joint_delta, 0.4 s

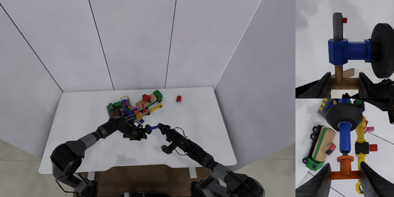R joints 35 69 -28 -25 -15 -92, 275 -92 230, 70 60 -39, 1 54 84, 35. L joints -39 93 -64 -32 48 -21, 241 14 168, 1 -52 -85, 3 -85 52, 34. Camera -105 -28 1071, 56 1 -83, 2 -100 -1

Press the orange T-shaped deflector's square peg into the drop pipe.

R500522506455468540465 L493496488494496498466
